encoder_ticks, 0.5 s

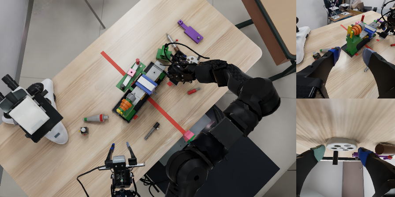R joints 42 12 -78 29 -1 44 -52, 292 -250 16, 5 -63 -77, 100 9 -1, 67. L joints 46 -59 -11 93 -30 -30 -36, 215 238 218, 75 -61 -26, -63 -78 0, 44. Camera 67 239 1402, 17 -16 -97, -69 -72 0
2523,2183,1158,2378,2040,2548,1459,67,2576,1375,1922,3107,1708,1708,1633,44

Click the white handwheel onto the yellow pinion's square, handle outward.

2525,2174,1152,2358,2034,2547,1468,46,2576,1375,1922,3107,1708,1708,1633,44
